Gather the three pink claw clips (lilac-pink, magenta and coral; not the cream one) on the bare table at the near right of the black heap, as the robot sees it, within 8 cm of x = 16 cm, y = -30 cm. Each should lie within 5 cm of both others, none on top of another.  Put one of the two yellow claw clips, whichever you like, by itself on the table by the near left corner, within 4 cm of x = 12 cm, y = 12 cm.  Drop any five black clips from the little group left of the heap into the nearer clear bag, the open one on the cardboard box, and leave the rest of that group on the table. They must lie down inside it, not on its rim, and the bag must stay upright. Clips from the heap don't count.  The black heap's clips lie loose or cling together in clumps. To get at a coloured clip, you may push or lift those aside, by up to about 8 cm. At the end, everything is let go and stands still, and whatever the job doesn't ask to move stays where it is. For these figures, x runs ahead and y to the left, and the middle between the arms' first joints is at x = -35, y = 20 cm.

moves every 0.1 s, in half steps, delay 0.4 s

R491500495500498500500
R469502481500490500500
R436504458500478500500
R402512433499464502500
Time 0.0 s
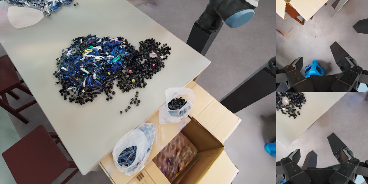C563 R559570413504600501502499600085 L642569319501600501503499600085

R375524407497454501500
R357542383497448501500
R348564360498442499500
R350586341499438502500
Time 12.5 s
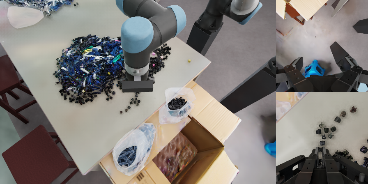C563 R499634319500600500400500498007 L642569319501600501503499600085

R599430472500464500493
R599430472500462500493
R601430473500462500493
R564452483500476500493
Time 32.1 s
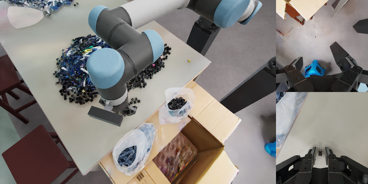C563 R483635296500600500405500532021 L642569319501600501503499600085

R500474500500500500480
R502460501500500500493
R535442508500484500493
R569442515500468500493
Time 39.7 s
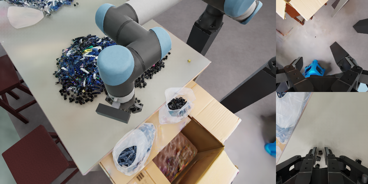C563 R488635298500600500405500532018 L642569319501600501503499600085

R500478500500500500483
R500462500500500500492
R537442507500484500492
R576438514500468500492
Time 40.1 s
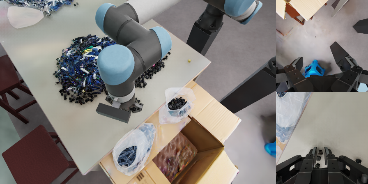C563 R488634298500600500405500532008 L642569319501600501503499600085

R605436521500456500492
R604432518500456500492
R604432518500456500492
R606432519500456500492
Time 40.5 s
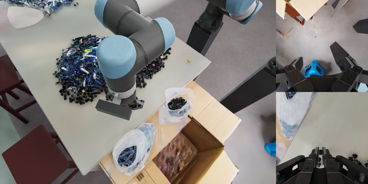C563 R494626300500600501403500524008 L642569319501600501503499600085

R607432522500456500492
R606434519500456500492
R568458512500472500492
R531482506500486500492
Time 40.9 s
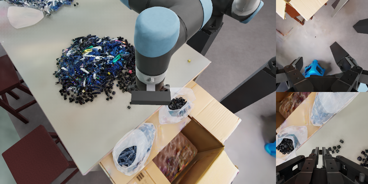C563 R512614303500600500400500497008 L642569319501600501503499600085

hold
hold
hold
hold
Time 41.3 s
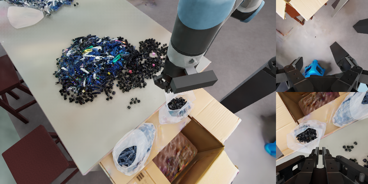C563 R525605306500600500403500478008 L642569319501600501503499600085

R506516497500498500492
R521554495500488500492
R540600494500478500492
R555628500500470500492
R557624504500470500492
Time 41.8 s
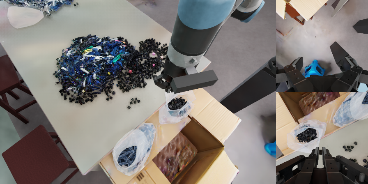C563 R526606306500600500403500477008 L642569319501600501503499600085

R545590506500478500492
R523542504500488500492
R506510501
hold
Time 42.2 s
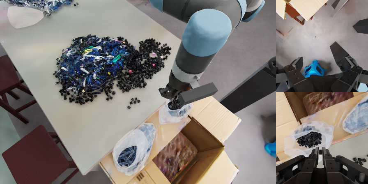C563 R534626306500600500407500462008 L642569319501600501503499600085

hold
hold
R500484500500500500517
R500470500500500500517
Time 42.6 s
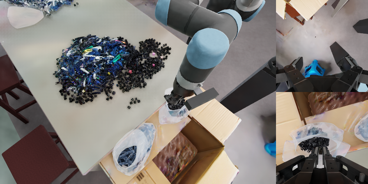C563 R537631306500600500409500458008 L642569319501600501503499600085

R484428512500498500517
R469398524500496500508
R471418520
R486462508
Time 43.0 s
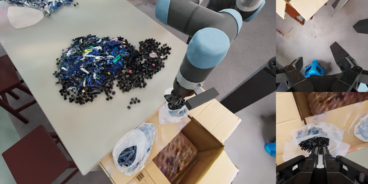C563 R537629306500600501409500457017 L642569319501600501503499600085

R496498498
hold
R442508532
R324530618
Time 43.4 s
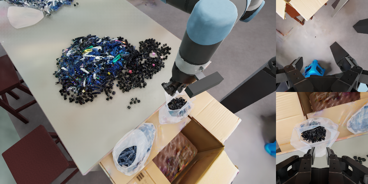C563 R533617309500600501410501456025 L642569319501600501503499600085

R228548705
R300540662
R372532622
R456518547
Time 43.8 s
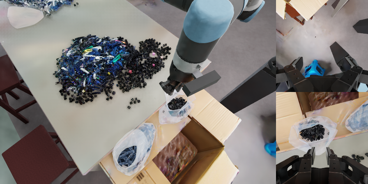C563 R522618316500600500410500456025 L642569319501600501503499600085

R466516536
R500510500
R500510500
R500510500
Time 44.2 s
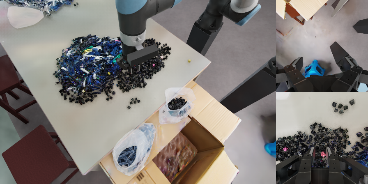C563 R492623342500600500410500456025 L642569319501600501503499600085

R500506500
R500504500
hold
hold
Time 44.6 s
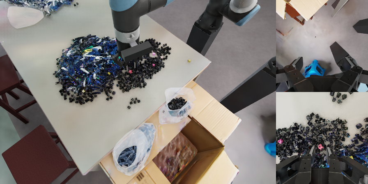C563 R492623342500600500410500456025 L642569319501600501503499600085

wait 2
R502512501
R499524502
R499534502
R499534502
R500532500
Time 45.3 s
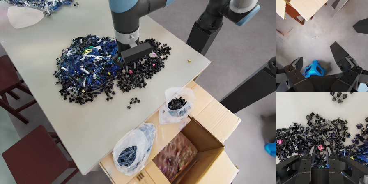C563 R492624342500600500410500456025 L642569319501600501503499600085

R500520500
R500510500
hold
hold
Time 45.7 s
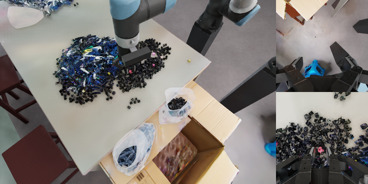C563 R492630342500600500410500456025 L642569319501600501503499600085

hold
hold
R500500500500500500475
R500500500500500500475
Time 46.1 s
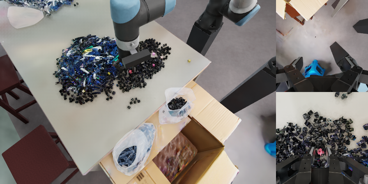C563 R492631342500600501410501456025 L642569319501600501503499600085

R500464500500500500476
R500428500500500500486
R497408519499500502486
R496412537499500502486
R495418552
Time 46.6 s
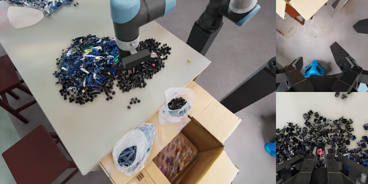C563 R492631342501600501410501456014 L642569319501600501503499600085

R495418552
R495444534
R497468514
R498488499
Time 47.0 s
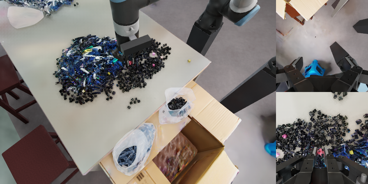C563 R491616347501600501410501456014 L642569319501600501503499600085

R498488499
R500492500
R500494500
hold
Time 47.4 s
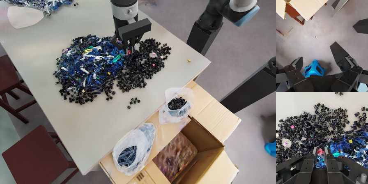C563 R491610351500600501410501456014 L642569319501600501503499600085

hold
hold
hold
R490506522500506500490
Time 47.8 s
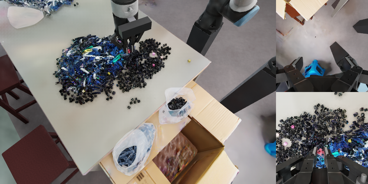C563 R491609351500600500410500456014 L642569319501600501503499600085

R469522581500524500490
R445542664500550500490
R438560735500572500490
R452572775500584500490
R483578782500586500490
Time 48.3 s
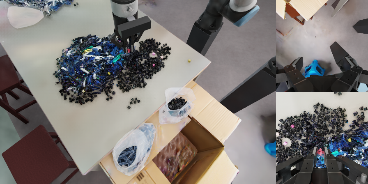C563 R489610355500600500408500460014 L642569319501600501503499600085

R510576761500582500490
R527564709500568500490
R526542633500546500490
R516520559500520500490
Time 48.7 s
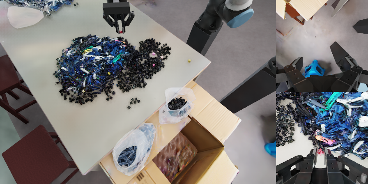C563 R480622401500600501400500507014 L642569319501600501503499600085

R506506515
hold
hold
hold
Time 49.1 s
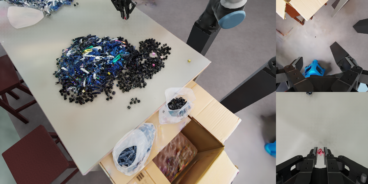C563 R484630429500600500408500539014 L642569319501600501503499600085

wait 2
R500512500
R500524500
R500522500
R500514500
R500506500498500499514
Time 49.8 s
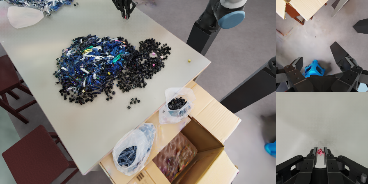C563 R484631430500600500408500538014 L642569319501600501503499600085

R500504500498500499506
R500492500498500499506
R500480500
R508452481
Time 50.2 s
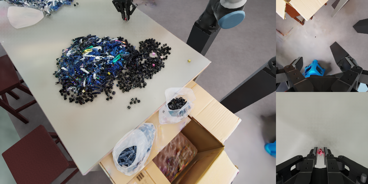C563 R484633430500600500408499538014 L642569319501600501503499600085

R514432462
R519418449
R519416449
R520416447
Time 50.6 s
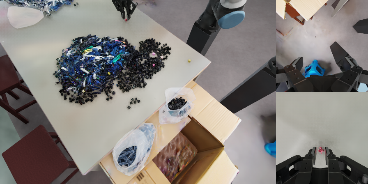C563 R485630429500600500408500539020 L642569319501600501503499600085

R520416447
R512444466
R504472484
R499494497
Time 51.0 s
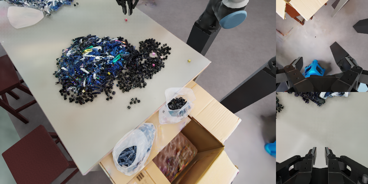C563 R488616420500600500408501539020 L642569319501600501503499600085

R499496497
R499496497
R499496497
hold
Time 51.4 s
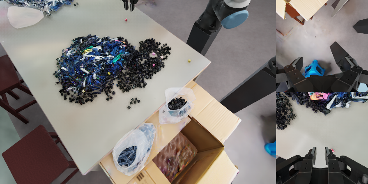C563 R490609416500600500408500539020 L642569319501600501503499600085

R503504470500498500500
R519522394500490500500
R549542297500480500500
R592560224500470500500
R571544308500480500500
R591546317501480498500
R598546333501482498500
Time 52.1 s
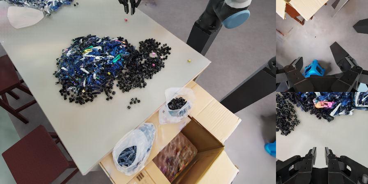C563 R493612400500600500406500533020 L642569319501600501503499600085

R608548327503480499500
R555526421502492501500
R513510480
R498506499
